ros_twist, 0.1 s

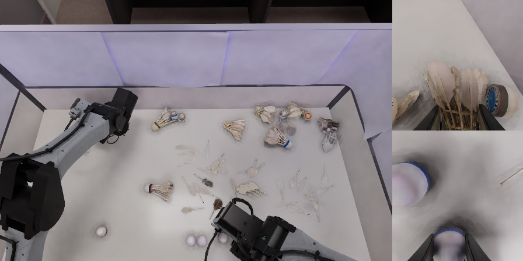R 161 -143 15, 2 5 -100, 82 -58 -1, 25. L 516 323 25, 35 68 -65, 91 -41 7, 30. Camera 142 -10 763, 43 -1 -90, -1 -100 0

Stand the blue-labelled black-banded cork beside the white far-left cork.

right_twist: {linear: {x: 0.000, y: 0.000, z: 0.000}, angular: {x: 0.00, y: 0.00, z: 0.00}}
right_gripper: {position: 0.019}
left_twist: {linear: {x: 0.009, y: 0.043, z: 0.006}, angular: {x: 0.04, y: -0.05, z: 0.04}}
left_gripper: {position: 0.026}
